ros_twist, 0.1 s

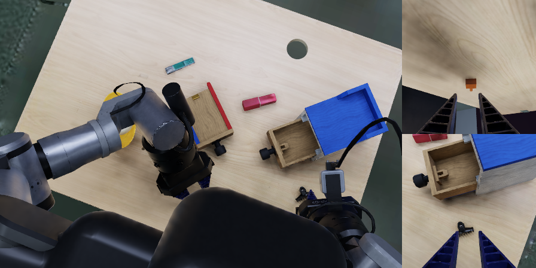R 260 -184 99, 49 24 -83, 44 -90 0, 27. L 168 48 35, -32 -41 -86, 79 -61 0, 31. Camera 118 24 1226, 15 6 -99, 35 -94 0

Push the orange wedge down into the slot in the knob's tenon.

right_twist: {linear: {x: 0.000, y: 0.000, z: 0.000}, angular: {x: 0.00, y: 0.00, z: 0.00}}
right_gripper: {position: 0.028}
left_twist: {linear: {x: 0.005, y: -0.009, z: -0.017}, angular: {x: 0.03, y: 0.01, z: 0.01}}
left_gripper: {position: 0.031}
